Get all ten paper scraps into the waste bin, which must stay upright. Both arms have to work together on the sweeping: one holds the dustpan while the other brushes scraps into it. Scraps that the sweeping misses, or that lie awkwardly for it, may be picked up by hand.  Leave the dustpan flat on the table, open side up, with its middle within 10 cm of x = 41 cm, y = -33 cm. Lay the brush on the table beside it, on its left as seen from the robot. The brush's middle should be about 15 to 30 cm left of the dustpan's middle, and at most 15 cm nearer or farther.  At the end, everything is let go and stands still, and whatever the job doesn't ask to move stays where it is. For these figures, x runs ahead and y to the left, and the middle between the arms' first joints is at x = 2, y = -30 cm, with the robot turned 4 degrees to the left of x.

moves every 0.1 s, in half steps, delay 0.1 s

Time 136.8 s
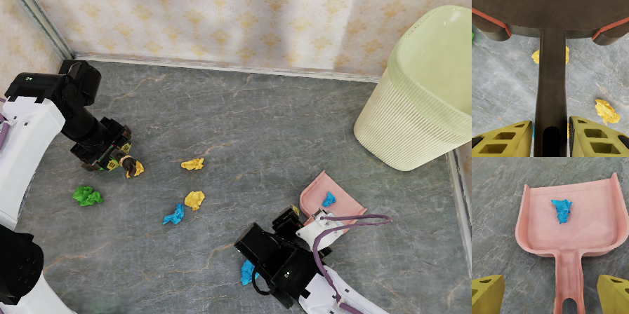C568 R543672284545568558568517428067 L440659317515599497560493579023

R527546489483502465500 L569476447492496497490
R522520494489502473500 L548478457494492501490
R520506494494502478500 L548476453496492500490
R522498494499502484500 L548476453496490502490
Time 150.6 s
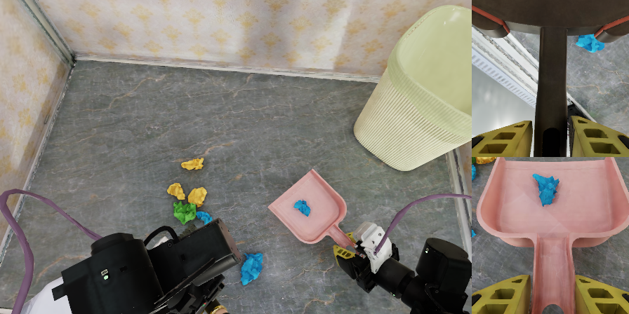C568 R558663275447560560577504564025 L492637246524596486565494575023

L492502497
L492502499
L492502499
L492502499
L492502499
L492502499
L492502497
L494500497
L494500499
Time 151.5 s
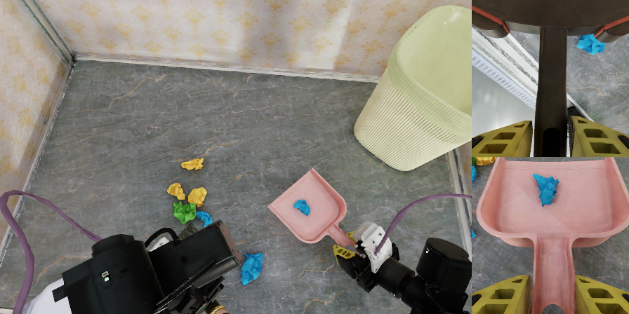C568 R558663275447560560577503564025 L491637246523597487565495576023

L496500498
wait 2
R493492485500490500490 L486502503502510500490
R487484469498480498490 L476504506504520500490
R485486441496464498490 L461508514508534499490
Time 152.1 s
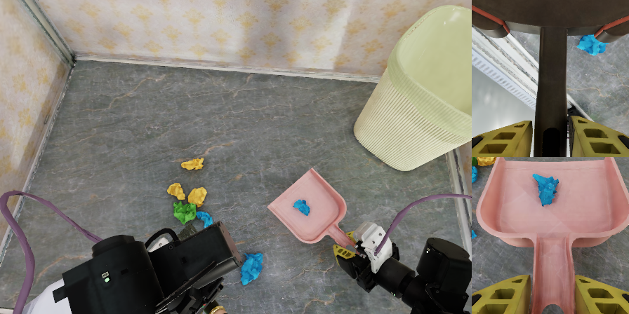C568 R557660275445559560574501567025 L491637246522597487567494574023

R484496417490454497490 L447512517512546499490
R488520395484446497490 L437512518514554499490
R487536381480440498490 L435512516516560499490
R490548372478436500490 L435512518518564498490
